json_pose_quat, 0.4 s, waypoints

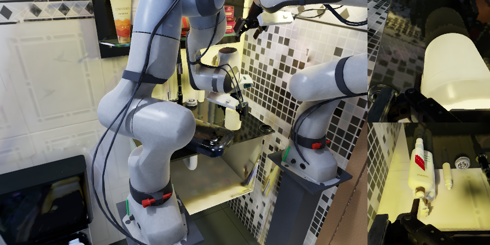R 356 -248 584, 49 -1 -87, 2 100 0, 88. L 316 -201 247, 12 -27 -96, 91 42 -1, 79. Camera -545 455 836, 78 -37 -51, -42 -91 0
{"right": {"position": [0.356, -0.248, 0.584], "rotation": [0.252, 0.011, 0.968, -0.003], "gripper": 0.088}, "left": {"position": [0.316, -0.201, 0.247], "rotation": [0.122, 0.530, 0.835, -0.081], "gripper": 0.079}}

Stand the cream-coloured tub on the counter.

{"left": {"position": [0.317, -0.206, 0.233], "rotation": [0.132, 0.533, 0.831, -0.085], "gripper": 0.038}}
